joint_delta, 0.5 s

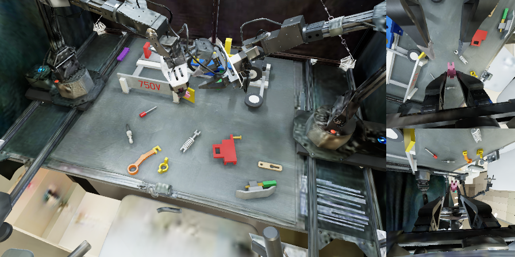R joints -14 -11 41 88 37 70, -35 -38 212, -43 79 -44, -87 -49 -3, 43. L joints -12 15 -10 9 75 -44, -71 9 188, 11 -19 -98, -87 -50 0, 21. Camera -563 -161 708, 57 15 -81, 25 -97 -1

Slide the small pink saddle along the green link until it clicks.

R495497517485509514501 L501497500501499501488
